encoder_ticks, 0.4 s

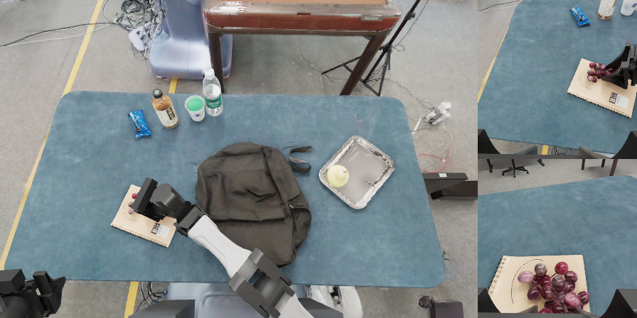R joints 49 145 112 5 -20 -9, 398 283 34, 29 85 -44, 94 -33 -2, 42. L joints 61 63 72 -67 36 49, 174 417 237, 72 9 -69, 6 -100 -7, 50. Camera 206 -7 878, 38 -1 -92, -2 -100 0
2607,3701,3323,2107,1821,1942,42,2747,2768,2869,1284,2452,2603,50

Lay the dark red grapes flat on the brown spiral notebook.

2615,3677,3352,2062,1826,1945,47,2747,2768,2869,1284,2452,2603,50
